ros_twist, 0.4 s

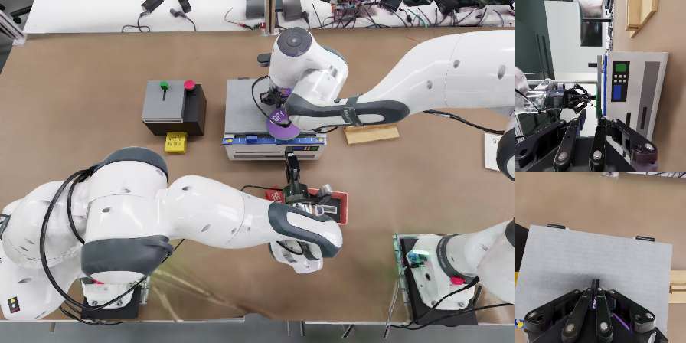R 482 -21 177, 21 4 -98, 14 -99 -1, 2. L 308 -47 173, 99 11 -1, -1 0 -100, 26. Camera -14 35 938, 32 2 -95, 0 -100 -2

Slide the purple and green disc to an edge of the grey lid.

right_twist: {linear: {x: -0.002, y: 0.000, z: 0.000}, angular: {x: 0.00, y: 0.00, z: 0.00}}
right_gripper: {position: 0.002}
left_twist: {linear: {x: 0.000, y: 0.000, z: 0.000}, angular: {x: 0.00, y: 0.00, z: 0.00}}
left_gripper: {position: 0.026}
